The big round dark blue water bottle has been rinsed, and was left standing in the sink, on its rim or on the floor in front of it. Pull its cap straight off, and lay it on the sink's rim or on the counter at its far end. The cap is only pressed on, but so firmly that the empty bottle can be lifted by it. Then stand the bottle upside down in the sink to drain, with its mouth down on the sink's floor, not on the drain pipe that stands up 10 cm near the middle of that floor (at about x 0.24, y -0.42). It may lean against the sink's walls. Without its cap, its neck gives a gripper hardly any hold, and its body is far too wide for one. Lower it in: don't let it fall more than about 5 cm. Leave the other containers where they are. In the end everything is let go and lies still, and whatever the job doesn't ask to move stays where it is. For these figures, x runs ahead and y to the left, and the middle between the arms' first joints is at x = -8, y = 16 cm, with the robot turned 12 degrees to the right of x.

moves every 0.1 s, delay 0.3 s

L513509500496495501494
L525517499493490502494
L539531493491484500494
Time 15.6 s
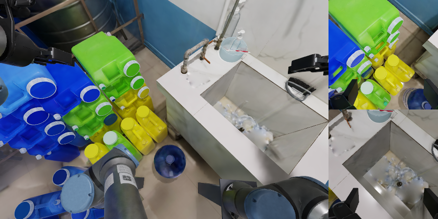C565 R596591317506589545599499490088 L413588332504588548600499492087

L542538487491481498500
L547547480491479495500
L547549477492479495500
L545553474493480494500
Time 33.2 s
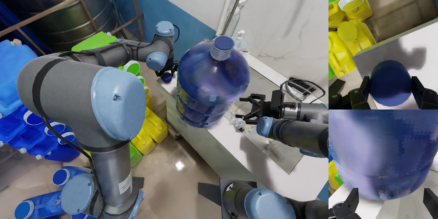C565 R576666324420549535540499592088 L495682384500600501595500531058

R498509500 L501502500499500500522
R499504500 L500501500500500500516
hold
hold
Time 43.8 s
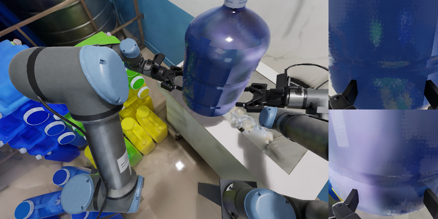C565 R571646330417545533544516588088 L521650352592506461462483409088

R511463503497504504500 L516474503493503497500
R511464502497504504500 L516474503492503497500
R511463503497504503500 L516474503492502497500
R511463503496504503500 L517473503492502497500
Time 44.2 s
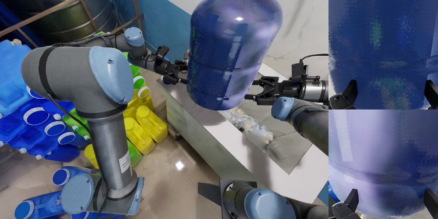C565 R575633331417543535547523585088 L526640354591499458459476412088

R511463503496504503500 L517473503492502497500
R511464503496504504500 L517473503492503496500
R510464503497504503500 L517474503492502496500
R510465503497505503500 L516475502492502496500
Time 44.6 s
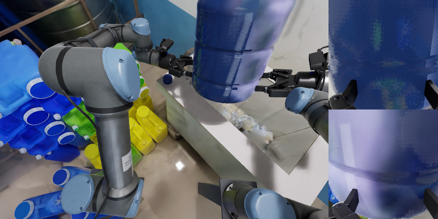C565 R580621332417541537550529581088 L532631356590491457456469416088

R509466503497505503500 L516475501492502497500
R509468503496505503500 L516476502492503496500
R509468503496504503500 L515477502492503496500
R509469503496504503500 L515478501492502496500
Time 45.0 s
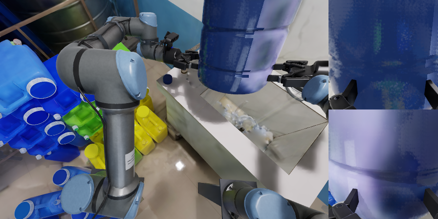C565 R584608333417540540554534577088 L537621357588483456453462420088

R509470503497505503500 L514478501492502496500
R507472503497505502500 L513480501492501496500
R506475503497505502500 L511482501493502496500
R504479502497504502500 L509486500494501497500
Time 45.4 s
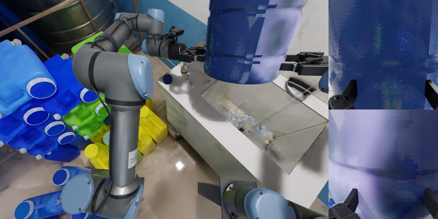C565 R587597335418539543557540572088 L542613359586474456449456426088

R504483502498503502500 L508488500494501497500
R502489501492505505500 L506492499489504501500
R501495501486507508500 L504496499484507506500
R499500500478510512500 L502499498478510511500
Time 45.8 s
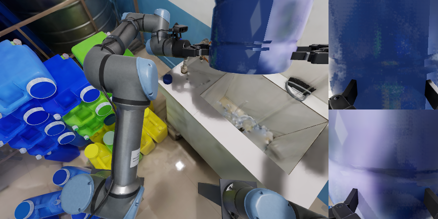C565 R589589336420539546560544567088 L545608360584467458447452430088

R499500500477511513500 L501499498476510512500
R499500500474513515500 L501498498472512514500
R499500500473513516500 L501497498471512514500
R499500500471513517500 L501497498470513515500
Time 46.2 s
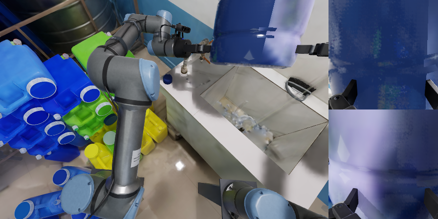C565 R590587336420539546560562551088 L546607360584465458446435447088

R499500500471513517500 L501498498470513515500
R499499500471514517500 L501497499470513515500
R499499500471514517500 L501497499470513515500
R499500499471514517500 L501497499471513515500
